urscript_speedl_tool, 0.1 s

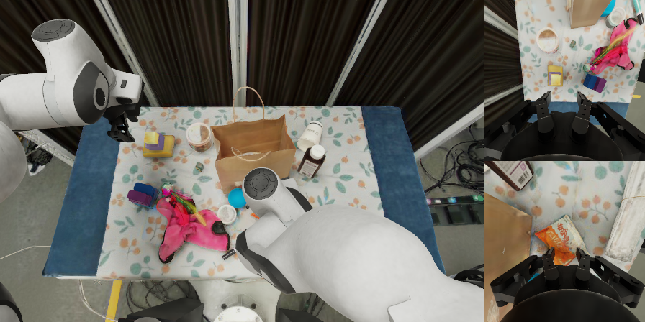R 68 844 183, 13 99 4, 29 0 -96, 48. L -321 657 379, 0 100 -1, 0 -1 -100, 55. Camera 879, -2 92 39, 100 2 0

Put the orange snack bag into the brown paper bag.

speedl(in_tool([0.082, 0.024, 0.014, -0.09, 0.00, 0.53]), a=5) # right
rq_move(110) # right
speedl(in_tool([0.000, 0.000, 0.000, 0.00, 0.00, 0.00]), a=5) # left
rq_move(89) # left
